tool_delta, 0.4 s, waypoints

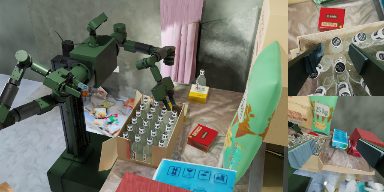R -282 821 1241, 88 37 -29, -20 -25 -95, 86. L 154 1106 1515, 41 88 -24, -51 1 -86, 52. Camera 1303, 0 56 83, 100 0 0

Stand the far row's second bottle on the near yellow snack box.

R501500500500500500500 L499500546500499500494
